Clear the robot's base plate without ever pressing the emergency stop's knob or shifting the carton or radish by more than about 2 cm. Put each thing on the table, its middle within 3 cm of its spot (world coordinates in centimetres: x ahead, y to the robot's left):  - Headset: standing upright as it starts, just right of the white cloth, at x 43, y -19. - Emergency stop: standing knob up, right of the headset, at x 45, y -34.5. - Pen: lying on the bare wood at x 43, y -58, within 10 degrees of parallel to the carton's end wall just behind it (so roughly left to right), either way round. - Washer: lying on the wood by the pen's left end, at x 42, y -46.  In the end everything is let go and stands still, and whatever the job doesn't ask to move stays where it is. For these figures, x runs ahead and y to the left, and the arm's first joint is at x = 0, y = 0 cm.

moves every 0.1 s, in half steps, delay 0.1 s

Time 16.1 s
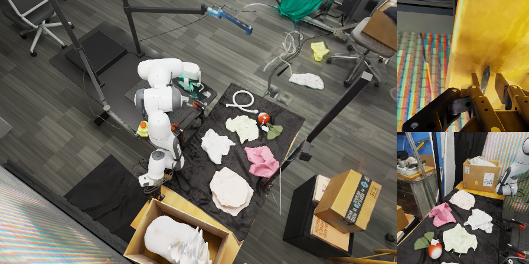C563 R435881324483581443592491461035e455746419

R507462527
R506452542506500501540
R504448552511498504540
R497454558522494506540
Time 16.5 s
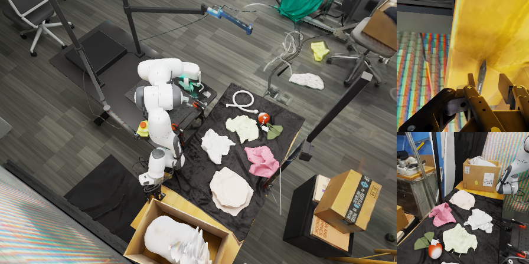C563 R436877326484581444592492461044e456741421

R491462561530490508540
R485470560536486509535
R481474559540482508527
R481478557544480508518
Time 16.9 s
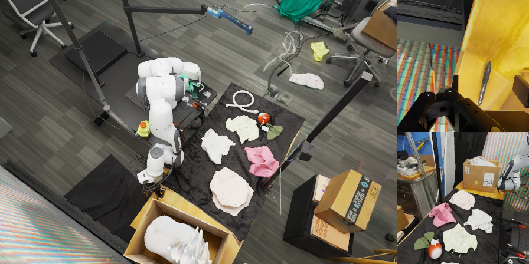C563 R434873333483589458594502466078e459733426

R478482555546478507510
R478482553544478508500
R479484547544476508500
R479486537540478506500
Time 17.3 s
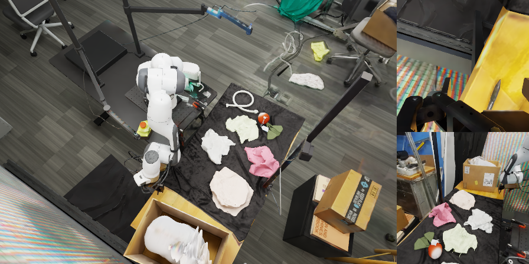C563 R432871342484596477596510475088e460727431

R481488526536478505500
R481490516529482504500
R485492505519486504500
R486494501515488503500
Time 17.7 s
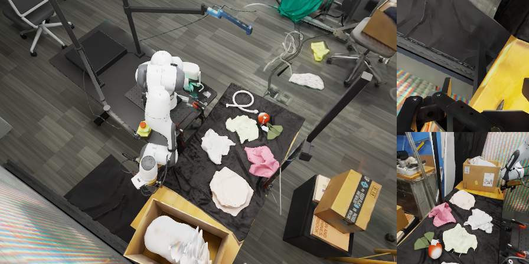C563 R430870348485599495598514487088e459725433

R486496501515488503500
R484496503517488503500
R480494502517488503500
R479494498515490501500
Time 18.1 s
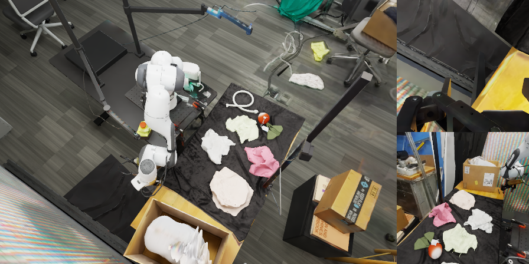C563 R430869352485599504599515493088e459725433

R480496492509492502500
R483500487505494503500
R487502484
R489504484
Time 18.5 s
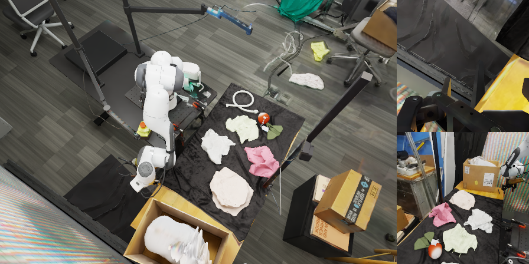C563 R429868353485599508599515496088e458725433

R489504484
R489506486
R492508489
R495508493
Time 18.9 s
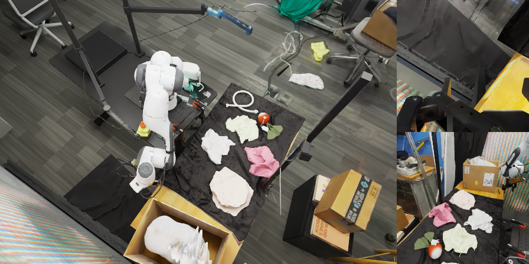C563 R427868351484598508599516498088e458725432

R499508494
R502504498
hold
hold
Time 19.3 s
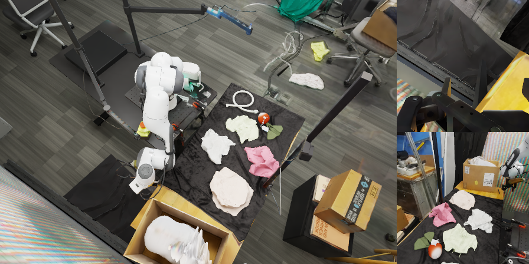C563 R427869351484598508599517498088e459726431

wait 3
R500506518504500499500e504500501
R492522565521494502500e520506500
R481542632542486506500e546514497
R466548702565476510500e579524499
R456532753580472511500e611534505
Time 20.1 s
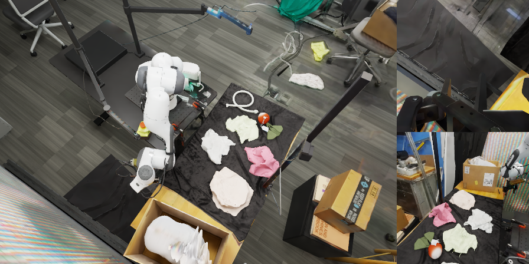C563 R424873365481595524598518506088e463728431

R452496776587472507500e636538516
R455450772587476506500e649540532
R462408746580484501500e652538548
R479382708566490495500e646536561
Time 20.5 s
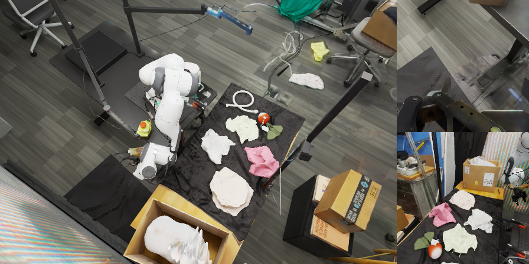C563 R417870407474573563596513526088e479732434

R495376664551496492500e631532568
R507392621535500491500e609526566
R511422577521500492500e579520552
R508456541507500495500e550514535
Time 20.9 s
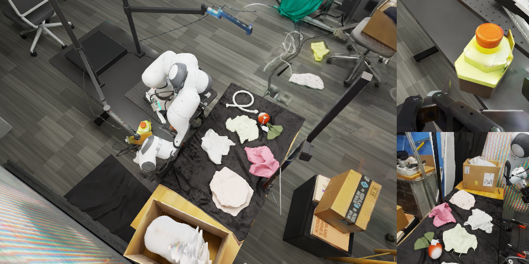C563 R417853429475556579596502529088e494736441

R503480518
R501492506
R502496502
R504498501
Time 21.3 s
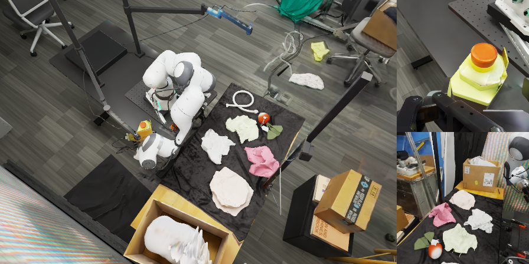C563 R417851431475554580596501529088e498737443

R504498501
R504498501
hold
hold
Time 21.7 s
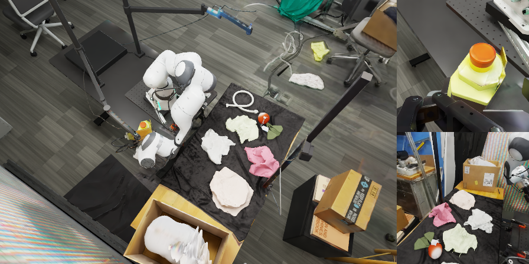C563 R418850431476556579596501528088e499737444

hold
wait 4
R495512515
R492522532
R486532545
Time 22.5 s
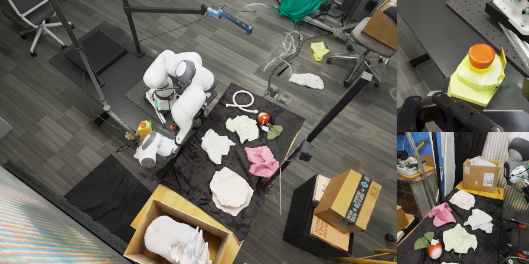C563 R418851432477556579596501528088e499737445

R484540552
R484542554
R486542552
R489534537
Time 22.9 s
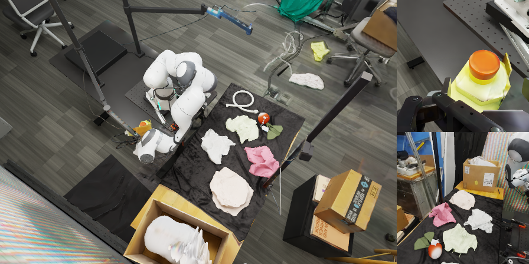C563 R416855439477556580596501527088e500738444

R491528526
R493524518
R493522516
R493522518
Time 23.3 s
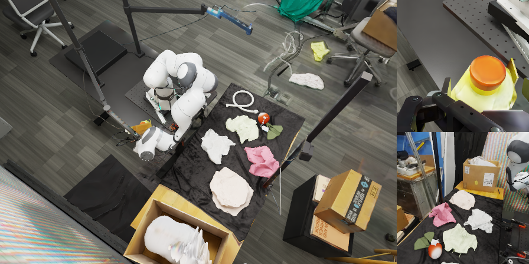C563 R415858444476556580596501528088e501739444

R494518513
R497516507
R498514500500500498468
R500512498500498498468
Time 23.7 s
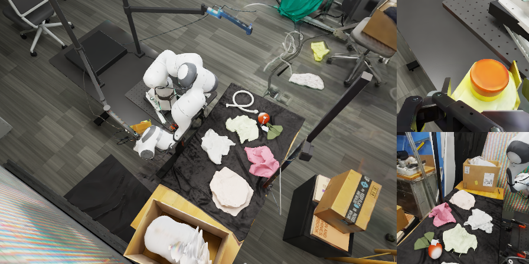C563 R414859446476555580596501528086e501740444

R498512498500500498471
R500512498500500500480
R500512498500500500481
R500512498500500498481
R499502496
R500494492
R502486489
R502478487
R504478487
